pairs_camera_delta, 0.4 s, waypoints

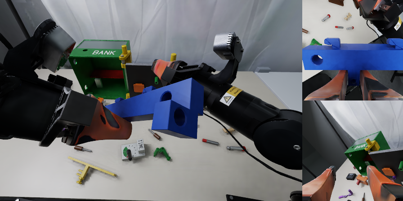R 32 -70 300, -65 -52 56, 63 5 78, 50. L -48 40 194, 75 33 58, 65 -16 -75, 16. Camera 481, 0 -72 -70

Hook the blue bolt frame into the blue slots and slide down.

R: position x=+0 y=+3 z=+3 rotation rx=+0.3 ry=+0.6 rz=-0.6 grip=-1 | L: position x=-7 y=-48 z=+10 rotation rx=+0.4 ry=-3.5 rz=-10.6 grip=-16
